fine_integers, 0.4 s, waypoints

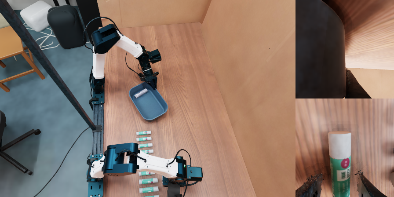R 365 -316 26, -3 -8 -100, -99 11 2, 39. L 343 207 58, 28 -70 -66, 87 47 -13, 4. Camera 242 -423 1034, 5 50 -87, 99 -10 -1
36478,-31596,2573,20432,-22887,555,3920,34258,20715,5789,11673,20853,-6839,394

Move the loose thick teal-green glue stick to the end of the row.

36017,-32662,807,20102,-22515,864,3381,33970,20701,5403,11754,21015,-6891,0
